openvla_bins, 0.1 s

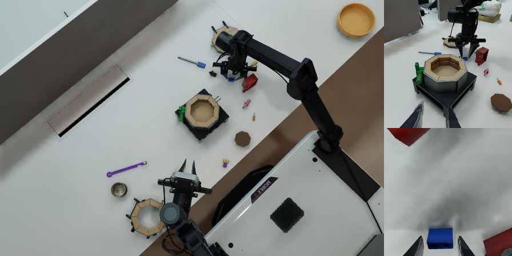R 165 -208 1247, -3 39 92, 99 12 -2, 34. L -9 116 971, 18 -90 40, 98 18 -4, 24. Camera 1200, -2 -22 -98

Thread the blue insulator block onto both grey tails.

128 128 128 128 128 128 103 128 128 128 128 128 128 71
